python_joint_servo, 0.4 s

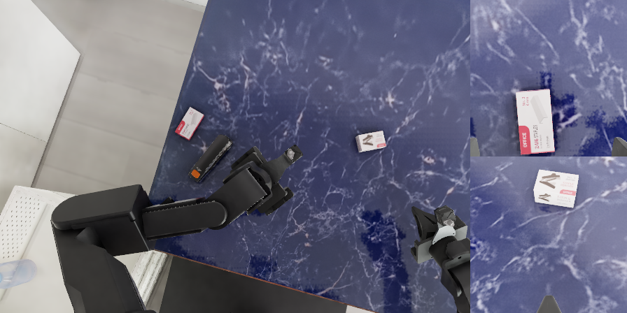R joints 14 31 -2 -116 -36 23 51, 328 -229 128, 62 44 -65, 58 -82 -1, 0. L joints 27 -32 -60 120 33 28 -79, 332 78 125, 32 -27 -91, -62 -78 1, 76. Camera 227 126 1111, 13 3 -99, 24 -97 0
right.servo_j([0.241, 0.544, -0.041, -2.025, -0.627, 0.405, 0.894])
right.gripper.move(0.000)
left.servo_j([0.469, -0.557, -1.054, 2.096, 0.585, 0.492, -1.387])
left.gripper.move(0.076)

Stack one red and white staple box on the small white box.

left.servo_j([0.411, -0.652, -1.067, 2.200, 0.555, 0.608, -1.359])
left.gripper.move(0.077)
